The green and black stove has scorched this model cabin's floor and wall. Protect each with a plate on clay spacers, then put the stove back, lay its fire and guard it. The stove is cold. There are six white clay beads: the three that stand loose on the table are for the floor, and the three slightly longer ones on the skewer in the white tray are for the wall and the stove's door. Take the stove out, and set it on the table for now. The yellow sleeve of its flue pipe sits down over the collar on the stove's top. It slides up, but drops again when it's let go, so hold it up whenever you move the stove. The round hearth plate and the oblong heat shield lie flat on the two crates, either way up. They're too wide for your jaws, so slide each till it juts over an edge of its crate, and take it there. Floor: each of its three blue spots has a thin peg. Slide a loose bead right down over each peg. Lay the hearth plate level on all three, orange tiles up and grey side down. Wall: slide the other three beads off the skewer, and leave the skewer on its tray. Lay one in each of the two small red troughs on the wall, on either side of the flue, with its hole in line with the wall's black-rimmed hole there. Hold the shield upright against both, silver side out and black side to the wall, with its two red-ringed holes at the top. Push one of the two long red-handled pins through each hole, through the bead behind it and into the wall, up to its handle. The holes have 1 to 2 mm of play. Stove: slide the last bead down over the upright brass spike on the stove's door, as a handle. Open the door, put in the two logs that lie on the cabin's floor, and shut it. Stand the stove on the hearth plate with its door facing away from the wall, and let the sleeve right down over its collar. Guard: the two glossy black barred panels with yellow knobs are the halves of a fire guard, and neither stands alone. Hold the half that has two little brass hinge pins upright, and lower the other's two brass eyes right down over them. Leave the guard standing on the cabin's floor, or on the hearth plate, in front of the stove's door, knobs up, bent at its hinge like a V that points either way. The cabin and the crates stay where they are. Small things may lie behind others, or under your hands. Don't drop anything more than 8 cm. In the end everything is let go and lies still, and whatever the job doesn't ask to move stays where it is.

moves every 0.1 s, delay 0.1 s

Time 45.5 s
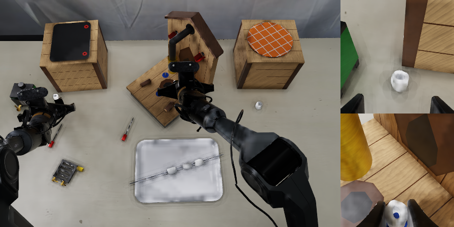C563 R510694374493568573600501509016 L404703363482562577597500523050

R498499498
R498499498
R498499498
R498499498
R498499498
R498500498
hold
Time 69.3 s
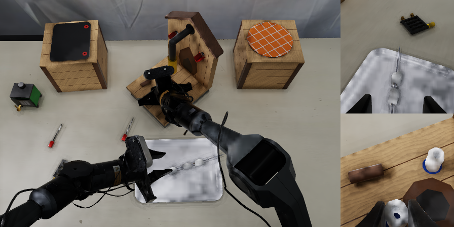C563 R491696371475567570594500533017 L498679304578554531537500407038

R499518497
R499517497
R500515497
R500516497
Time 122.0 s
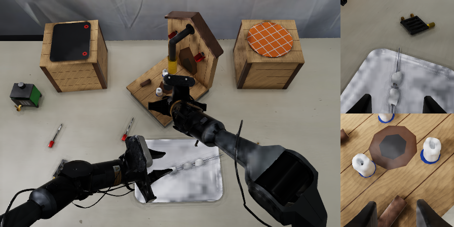C563 R503694355487579560598517499031 L498678304579554531537500407038

R525504479486521507500
R526505478485521507500
R525505477485521507500
R524505476485520507500
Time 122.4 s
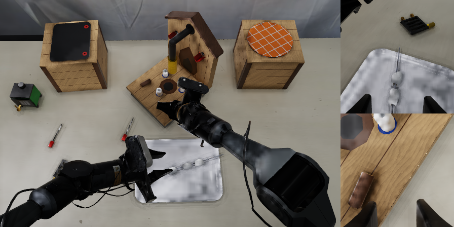C563 R511696348493587549594522474031 L498678304579554531537500407038

R524505476485520507500
R523505475485520507500
R523504475485520507500
R522504475484520507500
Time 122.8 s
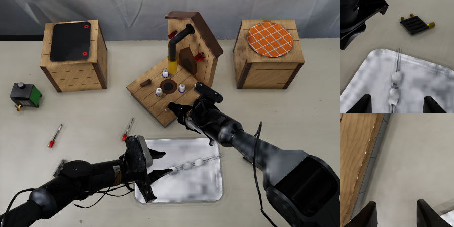C563 R518697341495593536584523451031 L498678304579554531537500407038

R521504475484520508500
R520504474484519508500
R519504474484519508500
R518503474484519508500
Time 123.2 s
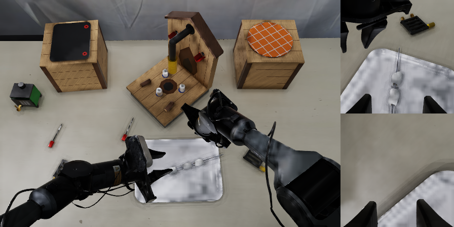C563 R524699334493597522570520431031 L498678304579554531537500407038

R517502475484519508500
R516501475484519508500
R515501475484519508500
R514500476484519509500
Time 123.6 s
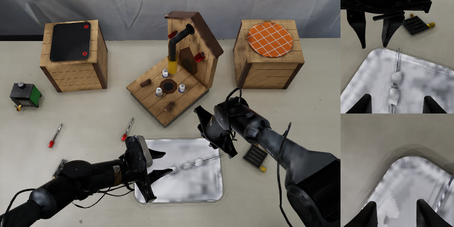C563 R530700327488599507553513416031 L498678304579554531537500407038

R514500476484519509500
R512499479485517509500
R510498481486515509500
R506498487491510506500
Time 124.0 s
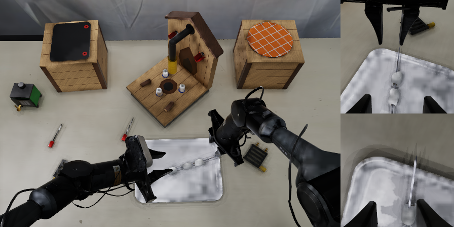C563 R534700321479598495534503406031 L498678304579554531537500407038

R502498491495505503500
R500498494497502501500
R500498495
R500498496
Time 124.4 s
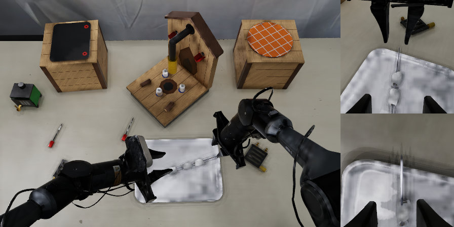C563 R535700319477597493530501405031 L498678304579554531537500407038

R500498496
R500498496
R500498496
R500498496
R500498497
R500499498
hold
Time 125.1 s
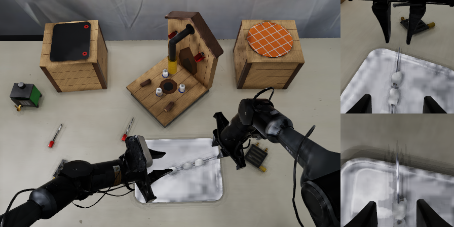C563 R535700319476597492530499405031 L498678304579554531537500407038

hold
hold
R498509499 L500513500
R496518499 L500525499499501499500
R494527499 L500534499
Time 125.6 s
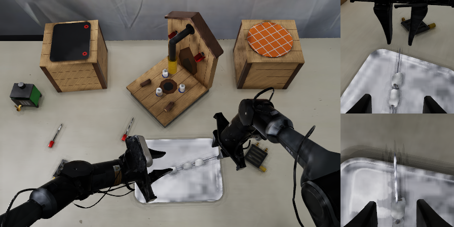C563 R535701317476597490529498404031 L498681305579553531537500407038

R492533500 L499535499499500500500
R493529501 L499523499
R495523502 L499512499
R496517502 L500505498
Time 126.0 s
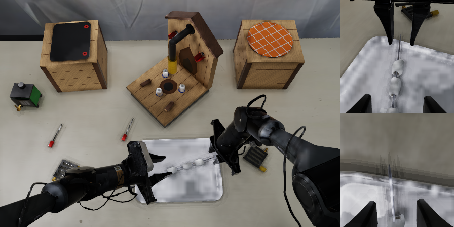C563 R533709317476597491528498404031 L498688305579553531537501407038

R496514501 L500504497
R497510501 L499505497
R498508501 L499505497
R499506501 L499505497
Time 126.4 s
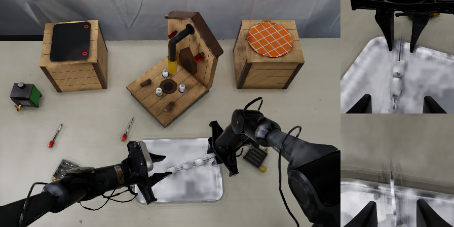C563 R532711317476597491528498404031 L498688305579553532537501407038

R499505501 L500505497
R499505500 L500505497
R499505500 L499505497
R499505501501498500468 L499505497
R499505501501498500468 L499505497
R499505501501498500483 L499505497
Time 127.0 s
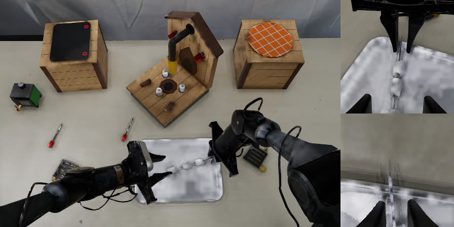C563 R532711317475596491529498404001 L498688305579553532537501407038

R499505501 L499505497
R499505501 L500505496
R500505501 L500505496
R500505501 L499505497
R500505501 L499505497
R499505501 L499505497
R500505501 L500505496
R500495502 L499505497
R501485502 L499505497
R507475504500497500499 L499505497
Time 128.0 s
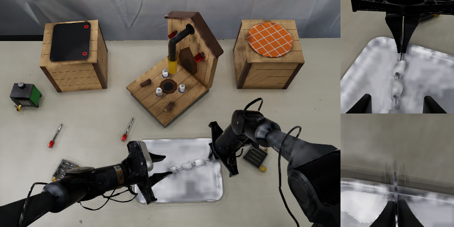C563 R532711317475596491529498404001 L498688305579553532537501407038

R512466508500495502499 L500505496
R516466510501494502499 L500505496
R516470509501493502499 L499505497
R511481506501494501499 L499505497
